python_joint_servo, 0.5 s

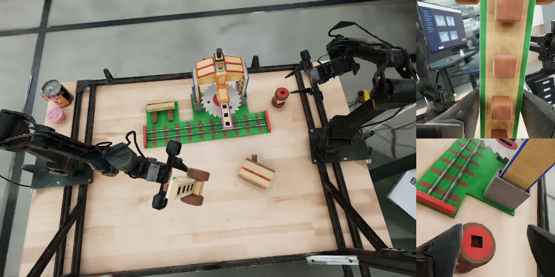R joints -97 86 48 -63 -57 -132, 215 -344 129, -1 85 -52, 88 26 40, 53. L joints -13 94 35 63 6 15, -129 24 240, -35 -93 9, -91 32 -26, 31. Camera -261 -15 890, 36 -2 -93, -9 -100 -2
right.servo_j([-1.690, 1.499, 0.830, -1.097, -0.996, -2.309])
right.gripper.move(0.053)
left.servo_j([-0.224, 1.634, 0.606, 1.101, 0.111, 0.261])
left.gripper.move(0.031)

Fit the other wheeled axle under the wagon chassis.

right.servo_j([-1.838, 2.008, 1.078, -1.347, -0.826, -2.435])
right.gripper.move(0.054)
left.gripper.move(0.000)
